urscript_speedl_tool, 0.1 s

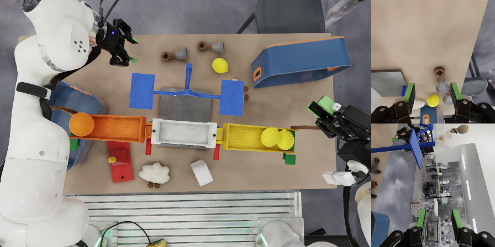R 303 538 62, -75 9 65, -1 -99 13, 39. L -160 818 270, 44 90 -3, 7 0 100, 56. Camera 931, 2 100 3, 100 -2 0

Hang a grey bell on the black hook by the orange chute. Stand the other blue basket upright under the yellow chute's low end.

speedl(in_tool([-0.207, -0.123, -0.135, -0.05, -0.06, 0.00]), a=5) # right
rq_move(132) # right
speedl(in_tool([-0.130, 0.044, 0.183, 0.00, 0.00, 0.00]), a=5) # left
rq_move(84) # left
